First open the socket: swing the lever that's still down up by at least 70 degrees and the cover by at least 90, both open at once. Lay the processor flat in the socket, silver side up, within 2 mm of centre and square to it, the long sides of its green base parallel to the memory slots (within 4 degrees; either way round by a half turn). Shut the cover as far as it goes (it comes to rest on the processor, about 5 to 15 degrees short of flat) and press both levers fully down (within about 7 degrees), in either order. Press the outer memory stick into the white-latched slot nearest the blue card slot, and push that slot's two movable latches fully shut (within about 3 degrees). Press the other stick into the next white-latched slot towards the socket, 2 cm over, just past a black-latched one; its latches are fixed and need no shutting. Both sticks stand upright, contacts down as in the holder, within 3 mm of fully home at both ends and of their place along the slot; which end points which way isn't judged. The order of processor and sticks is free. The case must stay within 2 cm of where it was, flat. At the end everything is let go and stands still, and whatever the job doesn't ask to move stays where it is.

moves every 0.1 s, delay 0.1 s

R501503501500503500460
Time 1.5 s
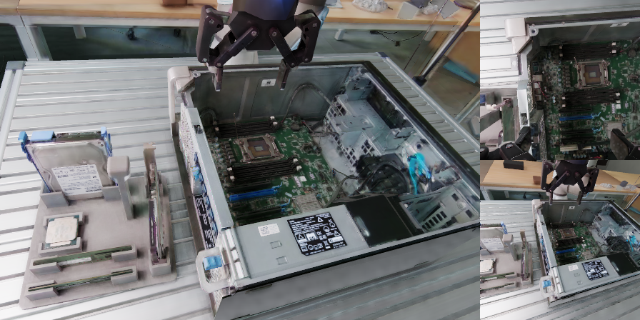C549 R516568340501600506598498519088

R502506503500507500460
R505514507500517501460
R509521511499526501490
R512530516499537501460
R515537519498546502460
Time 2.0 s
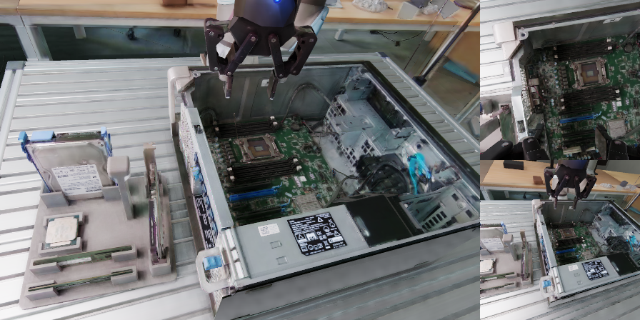C549 R517572342501600505600499504047

R515543520498552502461
R515547520498556502461
R513551518498556502475
R511555516498556502489
R508561512498557502500
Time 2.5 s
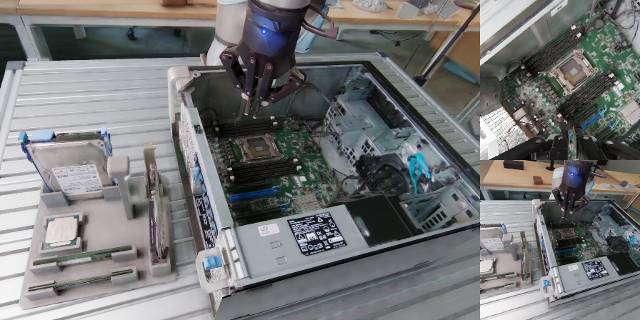C549 R521586348501600503587500451009

R504567509498557502500
R502568506499555501500
R499567503499553501500
R499555502499543501500
R499544501499534501500
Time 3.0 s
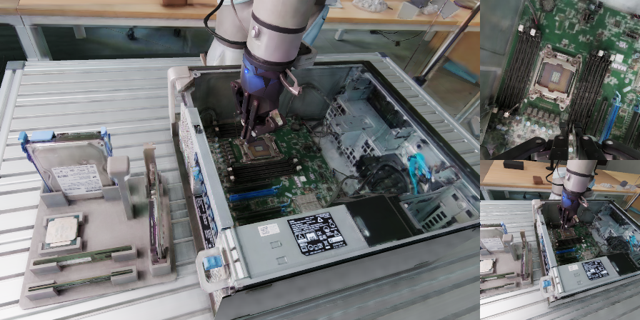C549 R522605349501600501547500412009

R499529501499522501500
R499517501500513501500
R500509501500507500500
R500505500500504500500
R500502500
